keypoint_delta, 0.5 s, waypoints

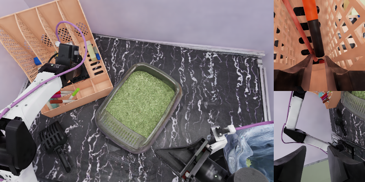R 66 482 -4, -70 33 63, 23 95 -23, 46. L -244 737 332, -4 86 50, 94 -13 31, 22. Camera 775, 0 94 33, 100 0 0

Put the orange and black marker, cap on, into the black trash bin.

R500500500499496501501504499 L499506504501497505492498502
